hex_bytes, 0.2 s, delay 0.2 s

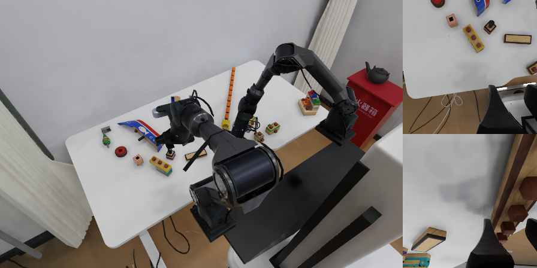R 128 905 659, -27 87 -42, 84 0 -55, 44. L -81 635 493, -20 94 26, 90 7 42, 37. Camera 932, 0 77 64, 100 0 0

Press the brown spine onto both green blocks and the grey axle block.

8037FF82D800800800A83800800800800800800B62
